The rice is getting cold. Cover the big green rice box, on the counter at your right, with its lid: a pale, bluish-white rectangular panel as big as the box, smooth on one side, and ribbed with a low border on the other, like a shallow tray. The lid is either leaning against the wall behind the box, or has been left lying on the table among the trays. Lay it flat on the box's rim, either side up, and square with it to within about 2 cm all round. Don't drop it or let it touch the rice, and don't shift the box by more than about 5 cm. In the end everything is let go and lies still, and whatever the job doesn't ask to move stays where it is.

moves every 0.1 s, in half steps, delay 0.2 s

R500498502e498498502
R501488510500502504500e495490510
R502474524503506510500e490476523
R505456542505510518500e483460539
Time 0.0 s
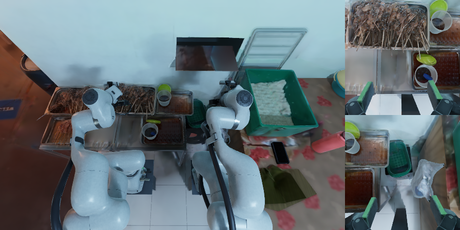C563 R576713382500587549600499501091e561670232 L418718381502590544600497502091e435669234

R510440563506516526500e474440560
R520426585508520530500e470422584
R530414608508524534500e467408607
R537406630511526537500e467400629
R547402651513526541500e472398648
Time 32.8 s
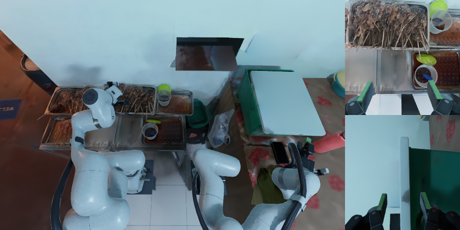C563 R691717323548498588502600501056e559701215 L418718381502590544600497502091e435669234

R552506504498496504460
R540506503498498502468
R534506502498498502478
R530508504498496502488
R530508504
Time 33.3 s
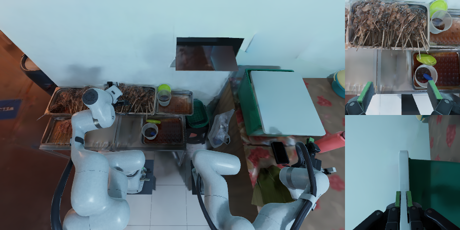C563 R699717324548499588501600501008e568700216 L418718381502590544600497502091e435669234

R532508506
R528508506
R526508506
R521510507
R517510507
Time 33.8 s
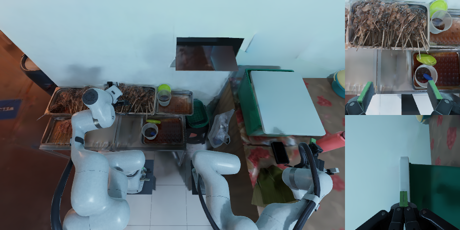C563 R703717323548498588501600501000e571700216 L418718381502590544600497502091e435669234

R513510507
R511510507
R511510507
R511508507
R508504505
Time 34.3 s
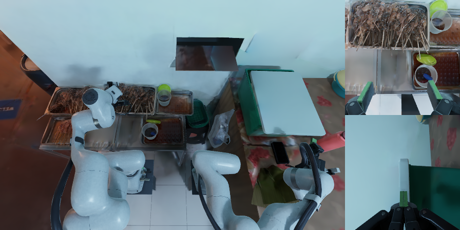C563 R704717323547499588501600501000e573699216 L418718381502590544600497502091e435669234

R504502504
hold
hold
R498500496
R498498496
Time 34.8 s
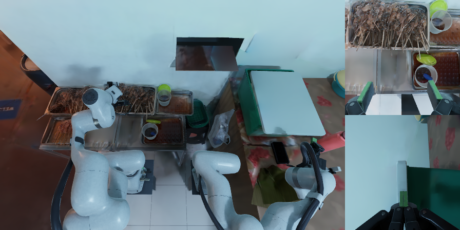C563 R705718324546500589501600499000e575698217 L418718381502590544600497502091e435669234

R498498496
R496498498
R496498498
R496498498
R496498498
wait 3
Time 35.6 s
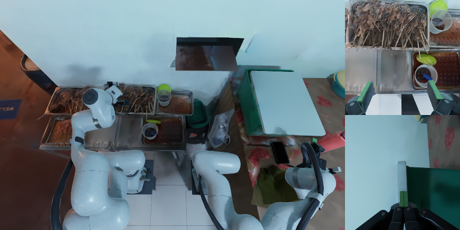C563 R706718324546500589500600500000e575698217 L418718381502590544600497502091e435669234

R496500502
hold
hold
hold
hold
hold
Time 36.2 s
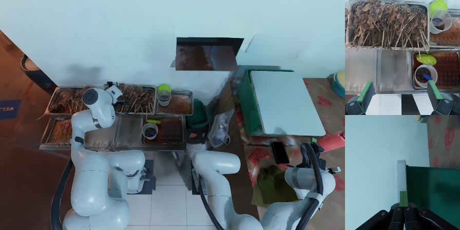C563 R705719324546500589500600500001e574698217 L418718381502590544600497502091e435669234

R501498510
R501498520
R502498526
R506496528
R508496534
R510498535
R511498539
R511498541
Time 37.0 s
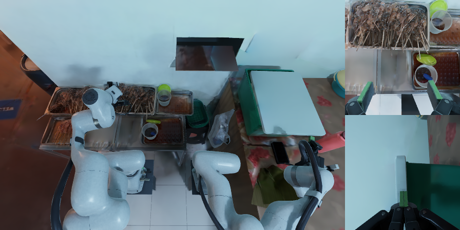C563 R704719328544501590500600499000e576698217 L418718381502590544600497502091e435669234

R509498543
R505498546
R505498540
R504498536
R502498536
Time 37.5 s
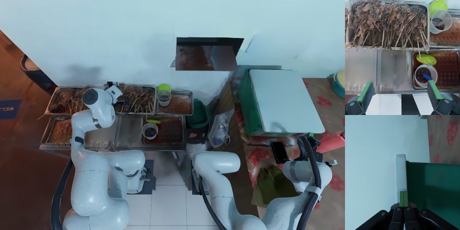C563 R704718333545501589499600499001e580701217 L418718381502590544600497502091e435669234

R499500540
R497500542
R495500546
R493500549
R493502547
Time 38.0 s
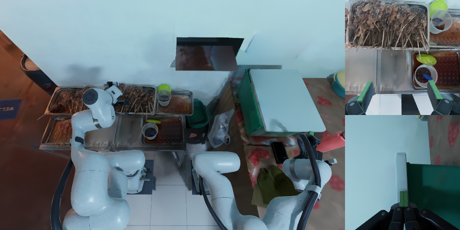C563 R705718335546501589499600499001e582703217 L418718381502590544600497502091e435669234

R491502543
R493502539
R498502526
R501502518
R503502514
